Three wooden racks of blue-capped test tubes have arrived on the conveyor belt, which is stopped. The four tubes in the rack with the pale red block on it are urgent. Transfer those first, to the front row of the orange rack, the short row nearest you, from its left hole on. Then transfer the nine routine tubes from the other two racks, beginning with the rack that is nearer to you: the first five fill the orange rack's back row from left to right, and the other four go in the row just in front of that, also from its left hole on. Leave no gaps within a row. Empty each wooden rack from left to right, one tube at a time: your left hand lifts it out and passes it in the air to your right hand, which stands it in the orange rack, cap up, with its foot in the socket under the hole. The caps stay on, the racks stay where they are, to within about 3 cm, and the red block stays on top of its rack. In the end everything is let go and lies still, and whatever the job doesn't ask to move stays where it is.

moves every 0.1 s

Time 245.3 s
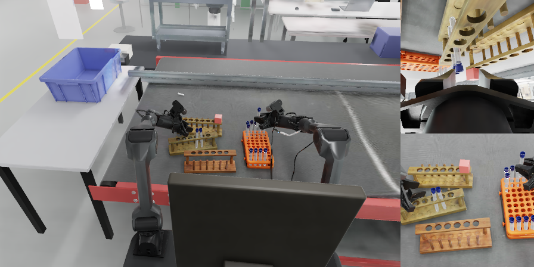C538 R567690517433533567430503429012 L487697506566558548444494583035

R504532508 L511521489494506496500
R499528506499499503490 L510514490494505496500
R496524504499499503490 L510510490494505496500
R495520502499498503490 L510510490494505496500
R495516501499498503490 L510510490494505496500
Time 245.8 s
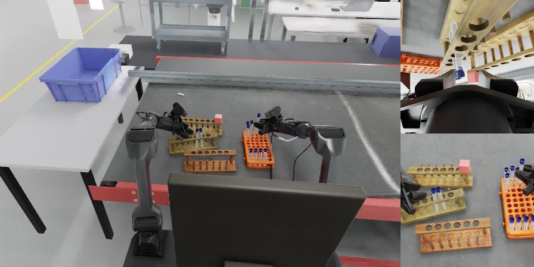C538 R568699520435534568429502430012 L487699506566558548445494583035

R492511502499498503490 L510510490494505496500
R490506502500498503490 L510508490495505496500
R489503503500498503490 L508504491497504497500
R489501505500498503490 L506501494498503498500
R490500507 L503500496
